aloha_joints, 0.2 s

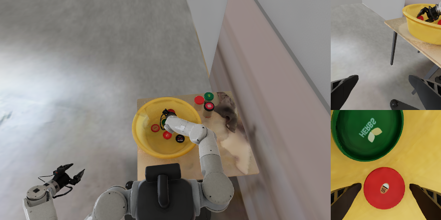R joints -11 -85 -47 -47 1 22 16, 662 -93 45, 74 -2 -67, 47 73 50, 82. L joints 155 -43 -150 -93 -41 6 -62, 253 505 185, 70 -41 -58, -49 -87 2, 82. Camera -124 -9 1301, 55 -3 -84, -9 -100 -3
[2.704, -0.757, -2.616, -1.623, -0.713, 0.106, -1.086, 1.00, -0.194, -1.479, -0.816, -0.819, 0.021, 0.390, 0.284, 0.99]

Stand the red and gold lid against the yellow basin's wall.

[2.704, -0.757, -2.616, -1.623, -0.713, 0.106, -1.086, 1.00, -0.181, -1.460, -0.745, -0.840, 0.111, 0.399, 0.338, 1.00]
